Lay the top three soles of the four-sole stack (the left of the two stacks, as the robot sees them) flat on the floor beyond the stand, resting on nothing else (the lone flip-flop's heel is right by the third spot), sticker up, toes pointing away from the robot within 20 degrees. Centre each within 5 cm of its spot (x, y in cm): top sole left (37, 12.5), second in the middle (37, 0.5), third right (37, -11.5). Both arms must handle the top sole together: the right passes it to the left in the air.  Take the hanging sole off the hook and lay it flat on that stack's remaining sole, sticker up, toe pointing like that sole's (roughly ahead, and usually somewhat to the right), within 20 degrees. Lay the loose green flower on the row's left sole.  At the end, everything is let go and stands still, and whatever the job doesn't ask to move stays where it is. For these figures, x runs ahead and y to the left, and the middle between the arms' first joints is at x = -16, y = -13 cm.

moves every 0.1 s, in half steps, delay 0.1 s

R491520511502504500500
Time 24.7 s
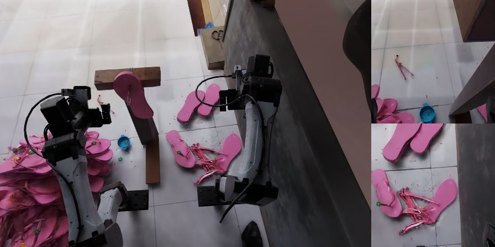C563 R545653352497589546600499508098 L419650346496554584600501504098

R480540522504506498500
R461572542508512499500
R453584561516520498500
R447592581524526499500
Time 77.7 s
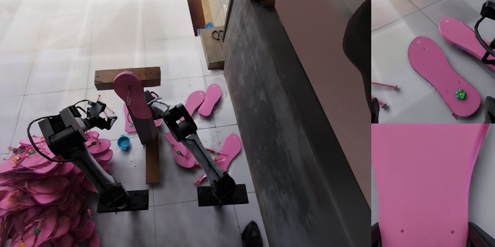C563 R450766399480594527594510533070 L398730384540557572588499452095

R517508494
R519508494496502502490
R517512494
R500500500500500500490
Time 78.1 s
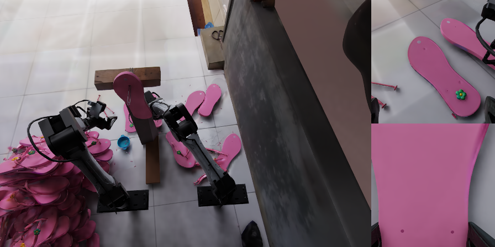C563 R452768399481595526594510532070 L398730384540557572588499452095

R500500500
R498486500
R498488498
R498488498500500500528
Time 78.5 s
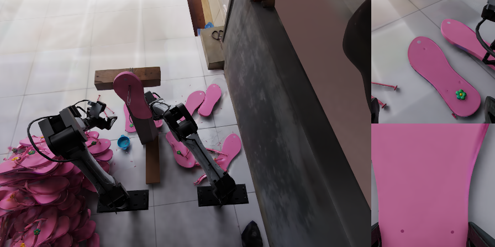C563 R452768399480595526594511532070 L398730384540557572588499452095

R498488498500500500528
R498488498500500500523
R498488498
R498488498
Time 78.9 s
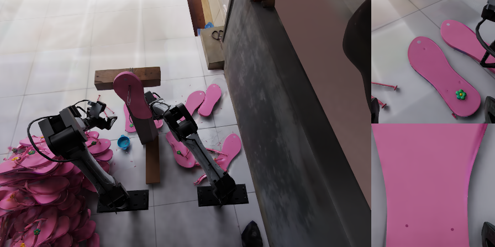C563 R452768399480595526594511532097 L398730384540557572588499452095

R498490498
R498470498
R498450498
R504430500500502500500
R503412508502504500500
R526410523502516498500
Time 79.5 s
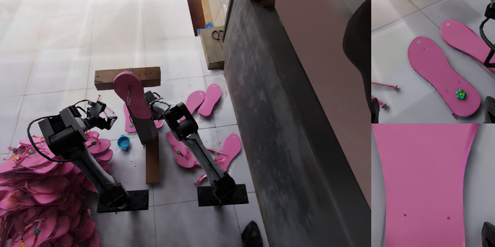C563 R453764397481595524594510532097 L398730384540557572588499452095

R551418532502526496500
R557444530500528496500
R581464533499534494500
R600476539497542492500
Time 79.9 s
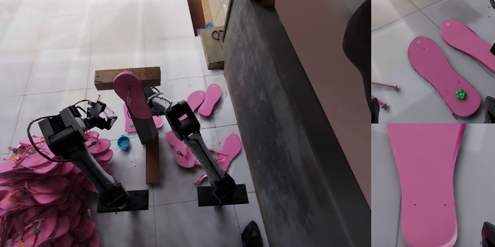C563 R454755399483595527596510527097 L398730384540557572588499452095

R608478542499544492500
R612474546501546492500
R610470546503548492500
R596470545503544492500
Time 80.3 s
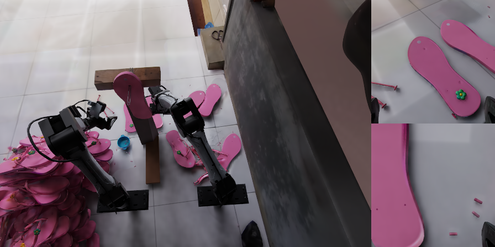C563 R467755402491596527599506509097 L398730384540557572588499452095

R600476541503546492500
R608482540501548492500
R603484535503544492500
R603488533503544492500
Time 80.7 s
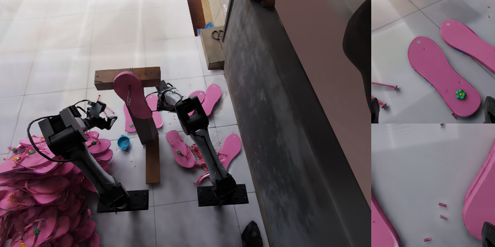C563 R479755406499596527599503490097 L398730384540557572588499452095

R597490529501540492500
R586488527503536492500
R580490527503532492500
R564490523503526494500
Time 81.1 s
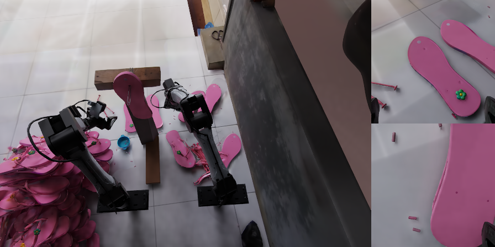C563 R490756409507596527596501473097 L398730384540557572588499452095

R558492518501524494500
R557494516501522494500
R555496516501520494500
R554498518501520494500
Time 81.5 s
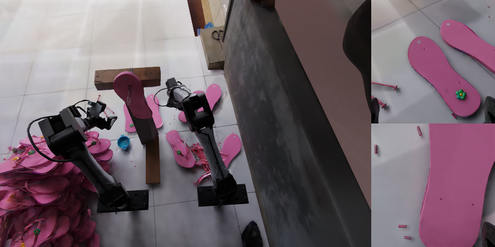C563 R494756409509596527594500467097 L398730384540557572588499452095

R555498516501520494500
R555500516501518494500
R555502516499518494500
R549502513499516494500
